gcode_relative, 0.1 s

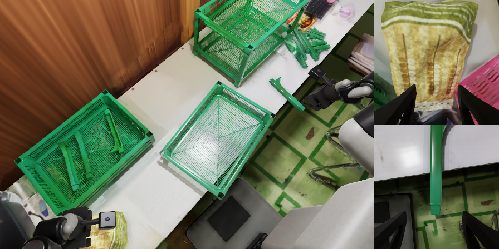R 220 -459 89, 41 -3 -91, -9 -100 -1, 63. L 398 425 114, -17 10 -98, -83 52 20, 47. Camera 216 195 861, 29 -27 -92, -68 -73 0

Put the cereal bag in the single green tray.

T1 G91 G1 X0.1 Y0.5 Z-1.5 A0.0 B0.0 C0.0 S65.4
T2 G91 G1 X0.0 Y0.0 Z0.0 A0.1 B0.0 C-0.4 S47.5
